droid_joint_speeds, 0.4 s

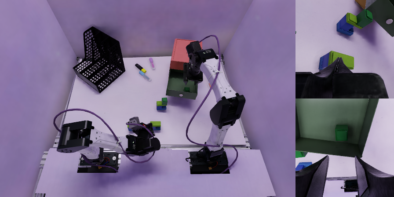R joints 14 107 112 -77 6 17, 370 -215 205, 34 -2 -94, -6 -100 0, 47. L joints -87 84 34 0 -71 -88, 166 16 97, 96 -15 -25, 3 -80 60, 0. Camera -185 8 952, 52 2 -86, 0 -100 -2

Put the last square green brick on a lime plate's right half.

[-0.01, 0.01, -0.23, 0.22, -0.01, -0.01, 0.36, 0.02, 0.02, -0.03, 0.09, 0.01, 0.04, 1.00]
